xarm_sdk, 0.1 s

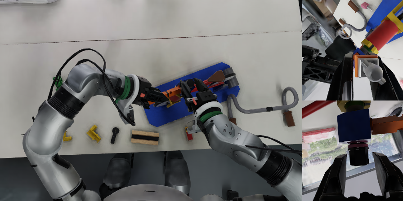R 316 -92 238, 79 34 -51, -23 94 27, 31. L 282 -26 219, -7 -79 -61, 57 47 -67, 13. Camera 176 -7 862, 15 2 -99, 3 -100 -1
right.set_servo_cartesian([316.5, -92.5, 238.3, 152.5, 54.6, 171.0])
right.set_gripper_position(327)
left.set_servo_cartesian([282.3, -25.9, 218.7, -132.3, 24.6, 154.2])
left.set_gripper_position(140)

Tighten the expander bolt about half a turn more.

right.set_servo_cartesian([315.2, -92.5, 235.8, 151.5, 57.1, 181.3])
right.set_gripper_position(332)
left.set_servo_cartesian([282.1, -25.8, 218.7, -132.2, 24.6, 154.1])
left.set_gripper_position(0)
